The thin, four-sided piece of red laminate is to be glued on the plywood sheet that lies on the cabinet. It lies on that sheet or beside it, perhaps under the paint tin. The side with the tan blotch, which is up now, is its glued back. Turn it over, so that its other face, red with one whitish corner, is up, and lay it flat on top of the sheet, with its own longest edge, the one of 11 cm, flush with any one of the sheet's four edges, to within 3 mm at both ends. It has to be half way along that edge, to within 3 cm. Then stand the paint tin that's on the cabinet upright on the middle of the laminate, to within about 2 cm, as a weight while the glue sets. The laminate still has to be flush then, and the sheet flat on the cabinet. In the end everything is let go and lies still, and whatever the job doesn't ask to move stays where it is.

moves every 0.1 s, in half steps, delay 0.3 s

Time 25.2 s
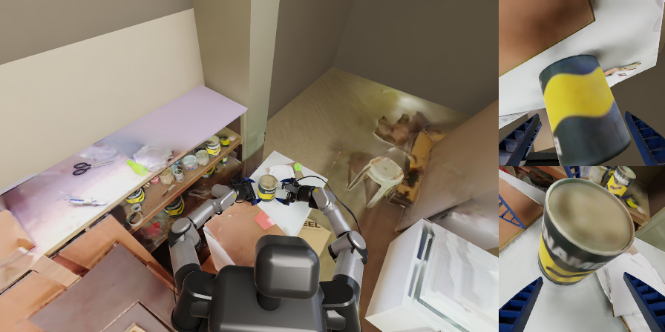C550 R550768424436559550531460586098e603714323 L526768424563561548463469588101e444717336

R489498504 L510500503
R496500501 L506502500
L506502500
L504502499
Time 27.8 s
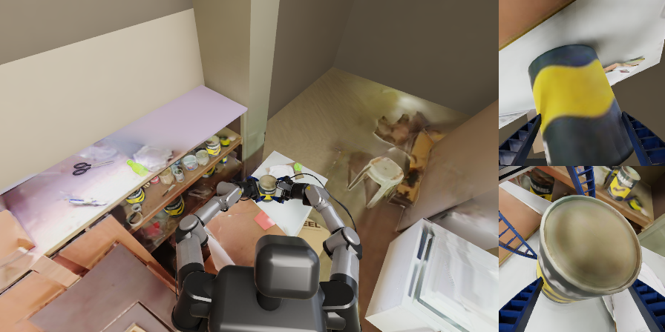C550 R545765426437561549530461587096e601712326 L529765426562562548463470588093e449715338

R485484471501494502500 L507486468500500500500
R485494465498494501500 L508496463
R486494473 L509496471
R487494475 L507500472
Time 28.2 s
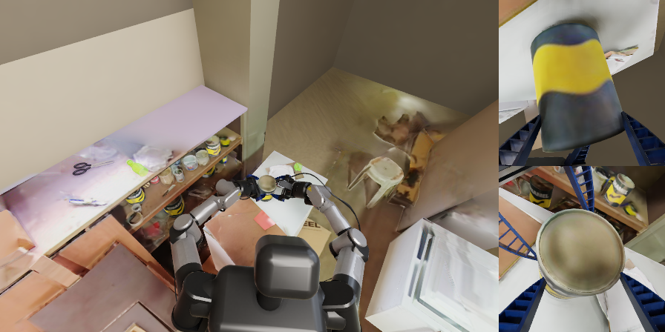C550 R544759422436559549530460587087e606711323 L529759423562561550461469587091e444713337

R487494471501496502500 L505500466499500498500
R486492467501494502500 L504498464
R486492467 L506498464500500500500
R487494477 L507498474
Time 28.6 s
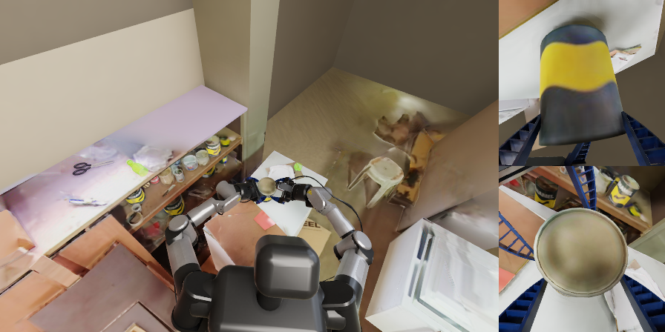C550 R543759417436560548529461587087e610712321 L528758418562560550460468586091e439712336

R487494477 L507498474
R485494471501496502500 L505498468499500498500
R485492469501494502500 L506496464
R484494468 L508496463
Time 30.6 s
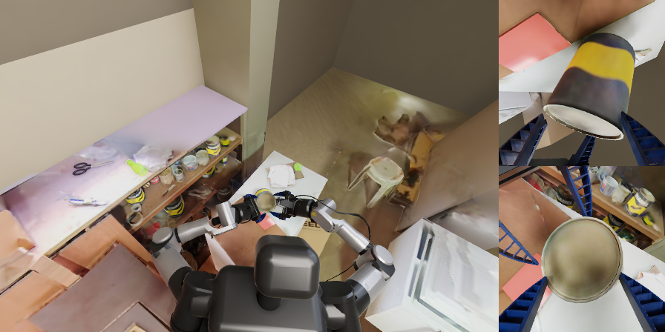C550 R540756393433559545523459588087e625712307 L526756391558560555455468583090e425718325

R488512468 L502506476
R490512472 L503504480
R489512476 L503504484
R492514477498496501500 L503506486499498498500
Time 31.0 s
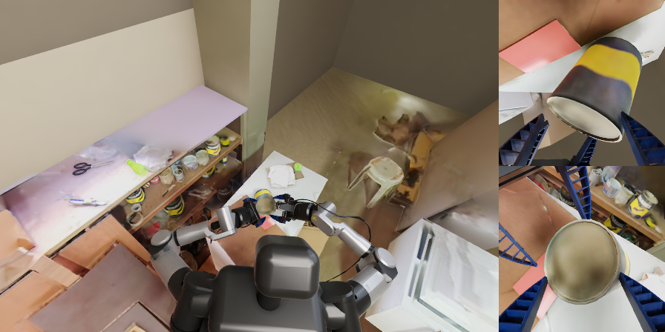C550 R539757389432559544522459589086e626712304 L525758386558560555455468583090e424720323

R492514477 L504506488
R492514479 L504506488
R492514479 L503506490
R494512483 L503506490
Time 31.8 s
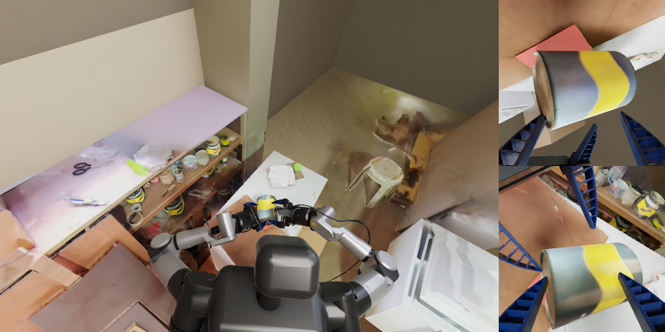C550 R537759384431559543521460589085e627714302 L526759382558560555454468583089e424723321

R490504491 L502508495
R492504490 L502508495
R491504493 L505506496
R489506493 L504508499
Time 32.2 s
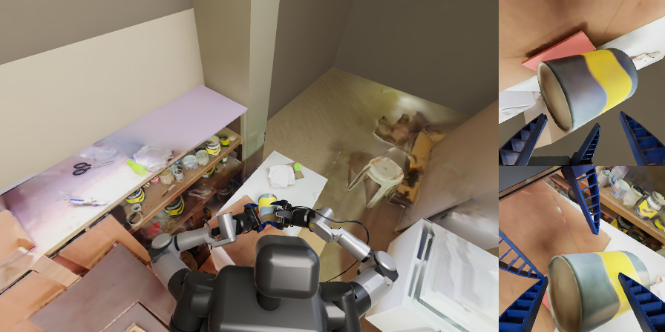C550 R535760382431559542520460589085e627714302 L527760381558560555454468583089e424724320

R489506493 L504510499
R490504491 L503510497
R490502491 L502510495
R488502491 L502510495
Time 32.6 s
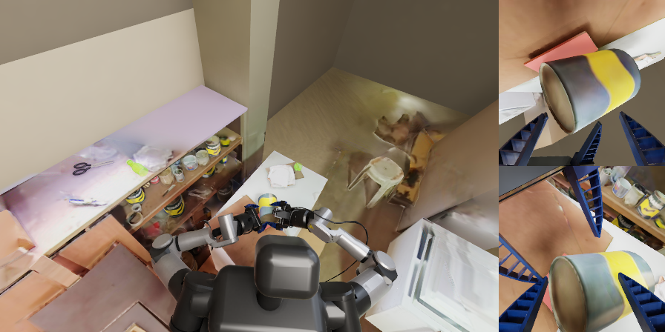C550 R535762382432560542520460589085e626715302 L528761381558560555454468583088e425725320

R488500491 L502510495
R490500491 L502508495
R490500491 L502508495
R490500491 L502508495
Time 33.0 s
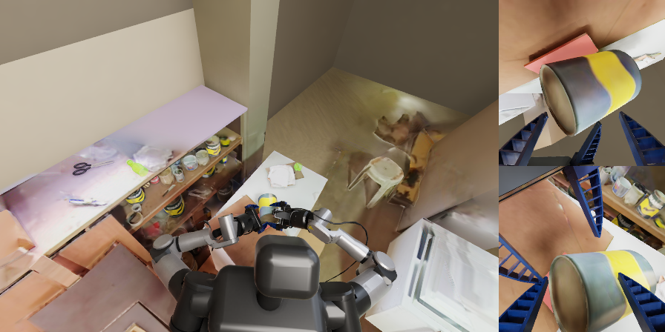C550 R535762382432560543520459589085e626716302 L528761381558560556453468582087e425725320

R490500491 L502508495
R490500491 L502508495
R490500491 L502508495
R490500491 L502508495
R490500491 L502508495
R490500491 L502508495
R490500491 L502508495
R490500491 L502508495
R490500491 L502506495
R490502491 L502506495
R490504491 L497496491
R492504490 L493488486
R495504491 L491478486
R498504494 L486476492
R498504494 L485474493
R498504494 L489480498
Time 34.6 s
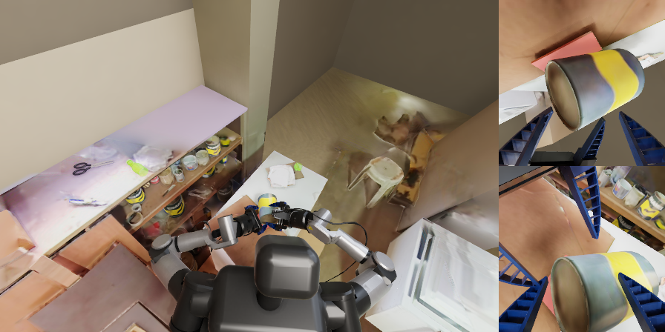C550 R534762381431559542520460589085e626716302 L527759378558560555454469583087e424724320

R498504494 L495480508498500501491
R498504494 L500478517496500499491
R501504496 L499480520498500501495
R501504496 L502490523496502501481
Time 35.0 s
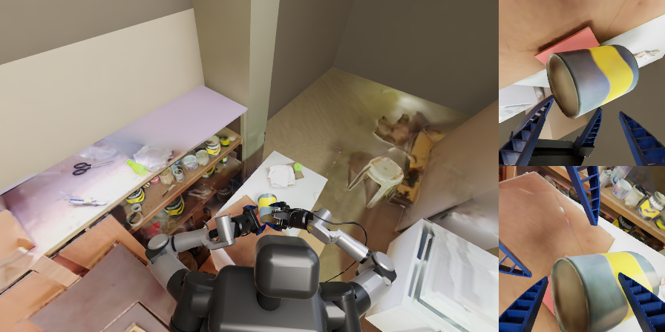C550 R533762381431559542520460589085e626716302 L525756376559561553454470584084e422721320

R501504496 L506494528496502499481
R501504496 L508492533495502498489
R501504496 L511494530493504498500
R501504497 L508494527
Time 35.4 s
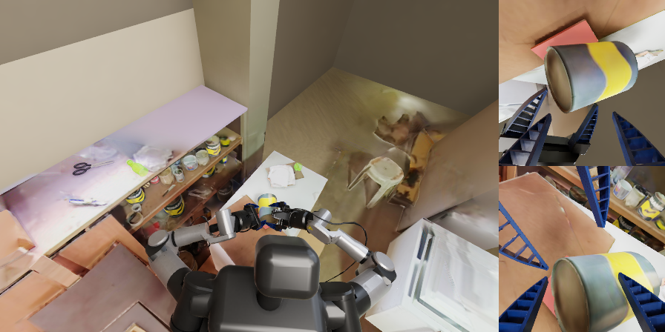C550 R533762381431559542520460589085e626716302 L526753380559563551456473585062e423718323

R501504497 L509494524496502499481
R502504499 L511496526494504500481
R502504499 L512494532496504499489
R502504499 L511496530495504498500
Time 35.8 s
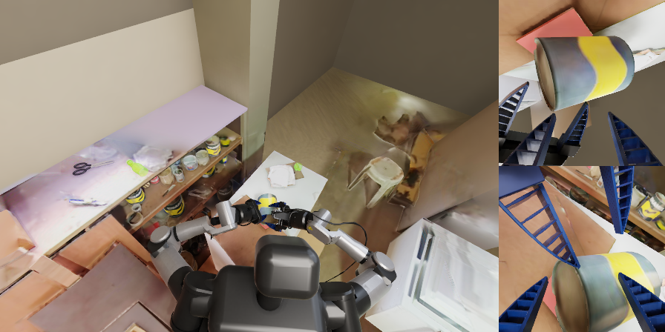C550 R533762381431559542520460589085e626716301 L528752385561564546458477588054e426715327

R502504499 L509496524
R502504499 L510496526496502499481
R502504499 L511496526494504500481
R502504499 L509494531493502498489
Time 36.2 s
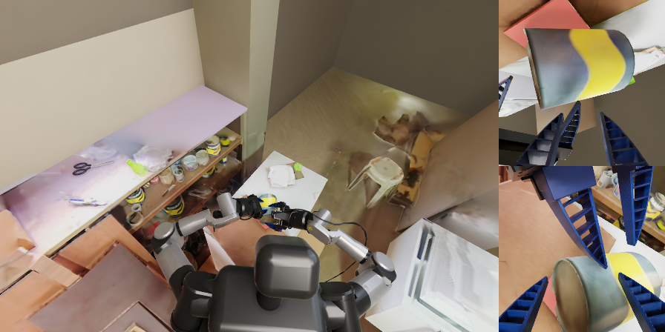C550 R533762381431559542520460589085e626716301 L531751390563565542460480590043e429713330

R502502499 L511494530493502498500
R504502499 L510496526494502500500
R504504499 L510496526496504499484
R502504499 L510498528496504499484
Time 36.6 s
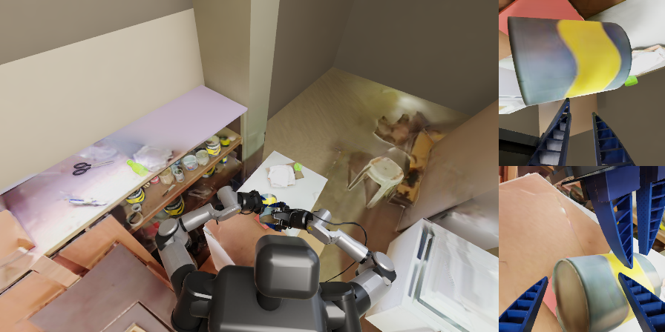C550 R533762381431559542520460590085e626716301 L533750395565567537463485592024e433711333

L510496528493502498491
L512494527493502498500
R502504499 L509494524
R502504499 L509500520497500499492
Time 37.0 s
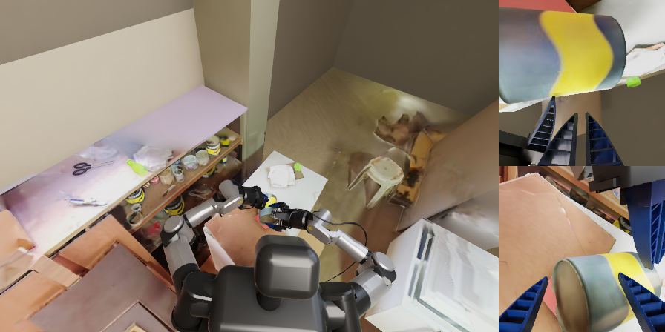C550 R533762381431559542520460590085e626716301 L536750400566568532467489594008e439710336

L511508517496502499492
L512510515
L512508515
L506504511
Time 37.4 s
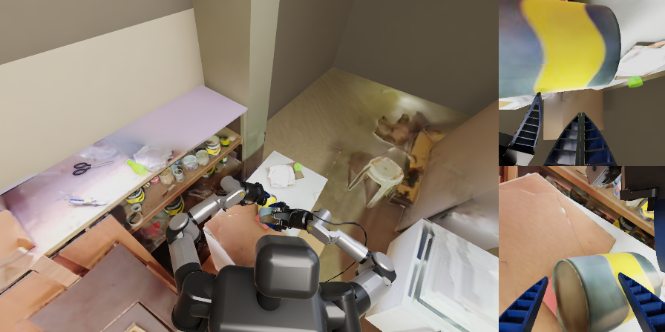C550 R533762381431559542520460590085e626716301 L538751403567569529468492594000e444710338

L505508507
L504510505
L506514504
L504514505e513514500
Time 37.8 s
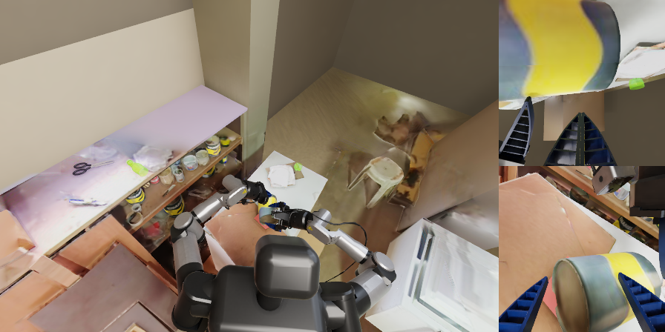C550 R533762381431559542520460590085e626716301 L540752405567569528468492594000e447710339

L503514503
L501512504
L500510506
L501508504
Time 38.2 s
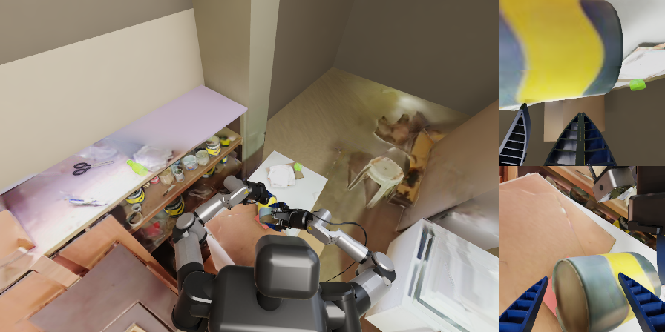C550 R533762381431559542520460590085e626716301 L541754406567569528468492595000e449712339

L499508503
L499510503
L497512503
L498512501
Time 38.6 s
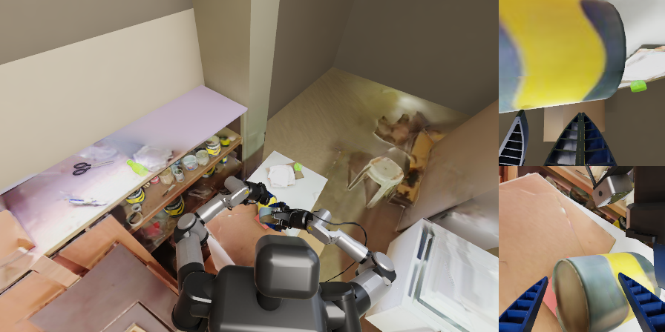C550 R533762381431559542520460590085e626716301 L542755406567569528468492595000e450713339

L498512501
L498512501
L496512501
L496512501
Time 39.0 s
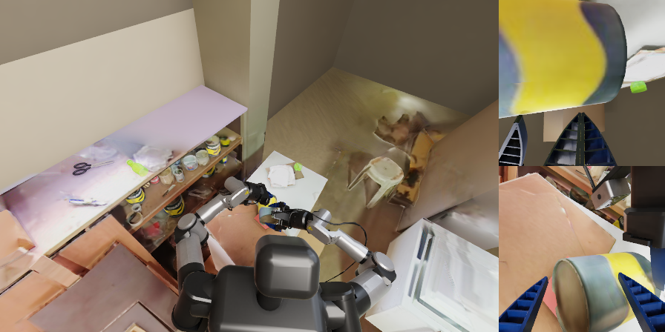C550 R533762381431559542520460590085e626716301 L542757406567569528468492594000e450713339

L498508501
L496508501
L496510501
L496512501
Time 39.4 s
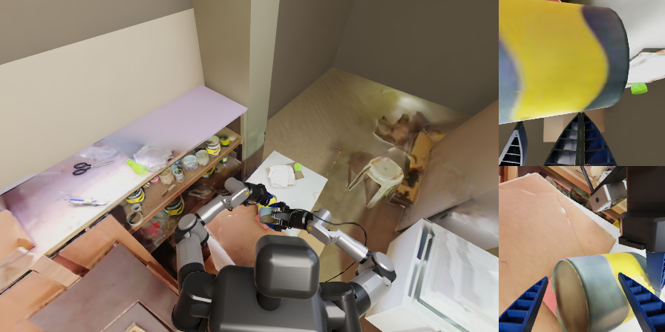C550 R533762381431559542520460590085e626716301 L542758406567569528468492594000e450714338

L496510501
L496506501
L496506501
L496504501
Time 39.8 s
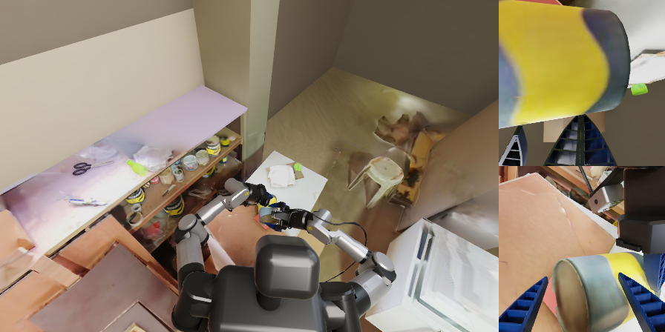C550 R533762381431559542520460590085e626716301 L542759406567569528468492594000e450714338

L496504501
L496504501
L496504501
L496504501
L498504501
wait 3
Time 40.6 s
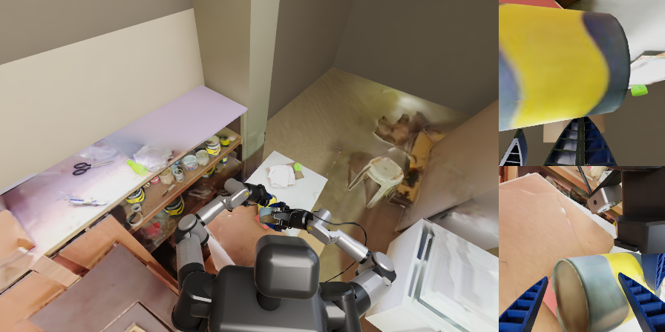C550 R533762381431559542520460590085e626716301 L542759406567569528468492594000e450715338

hold
L498504501
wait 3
L497510499
L497512497
L497512497
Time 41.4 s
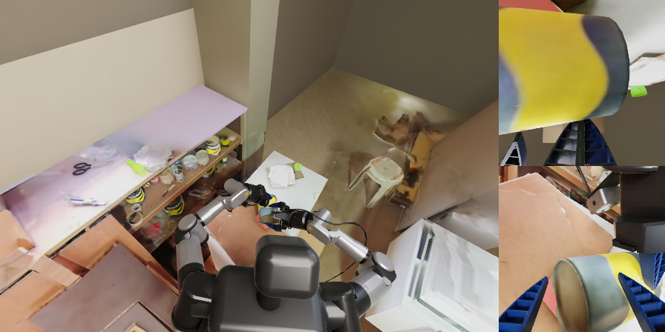C550 R533762381431559542520460590085e626716301 L541760406567569528468492594000e450715338

L497510497
L496510495
L496510495
L496510495
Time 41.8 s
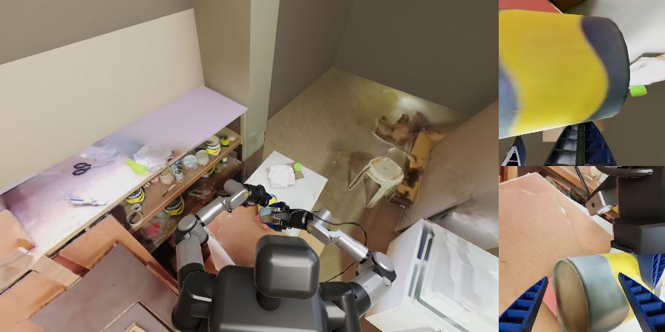C550 R533762381431559542520460589085e626716301 L541761406567568529468492594000e450715338

L494510496
L494510496
L496510495
L496510495
L496510495
L496510495
L496510495
L496510495
L496510495
L496510495
L496510495
R504500499 L496510495
R504496499 L496510495
R513490500502498499500 L496510495
R522484501506498500500 L495510498
R540484505515496501500 L495510498
R551484505522494503500 L494510496
R560494508522496501500 L494508496
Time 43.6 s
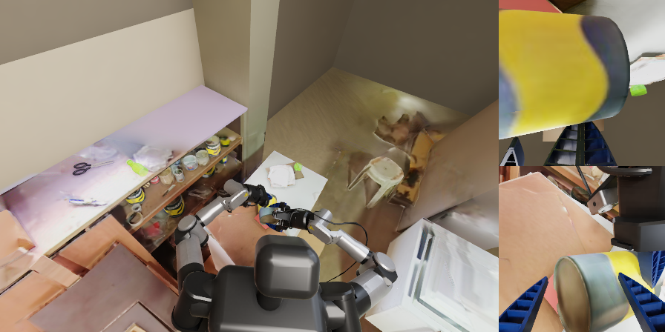C550 R536762380431559541519460590085e628715299 L541761406567568529468491594000e450716338

R560498508522498501500 L496508495
R552502509522498501500 L497510497
R545508507522498501500 L494510496
R538512510520498503491 L494510496
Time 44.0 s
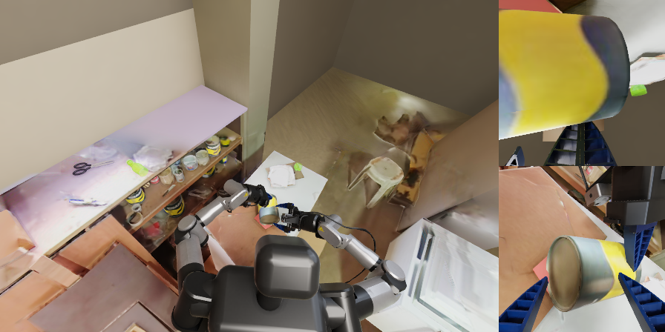C550 R544761380428553545514448584085e631715292 L541761406567568529468492594000e450716338

R533518509520498503491 L496510495
R526522512522500503488 L496510495
R520524514522500503492 L494510496
R511526519523498504491 L494510496
